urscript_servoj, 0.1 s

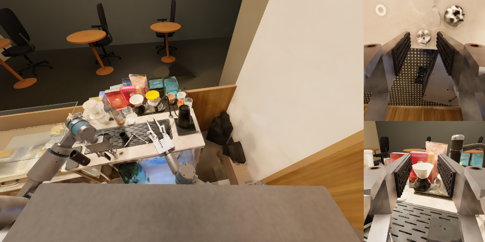R joints 117 -103 -150 -73 -61 32 76, 489 176 229, 87 50 0, 50 -87 0, 34. L joints -94 -67 112 -117 -24 110 -47, 357 436 26, 0 0 -100, 27 -96 0, 34. Torso joints 127. Base. Camera 55 1 781, 62 0 -78, 1 -100 0
servoj([2.0406, -1.7898, -2.6182, -1.2824, -1.0603, 0.5648, 1.3267]) # right
rq_move(163) # right
servoj([-1.6435, -1.1691, 1.9613, -2.0371, -0.4225, 1.9154, -0.8137]) # left
rq_move(162) # left
set_torso([0.127])
set_base([0.000, 0.000, 0.0000])

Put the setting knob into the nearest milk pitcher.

rq_move(160) # right
servoj([-1.6406, -1.1912, 1.9502, -2.0259, -0.4011, 1.9167, -0.7905]) # left
rq_move(157) # left
set_base([0.000, 0.000, 0.0006])
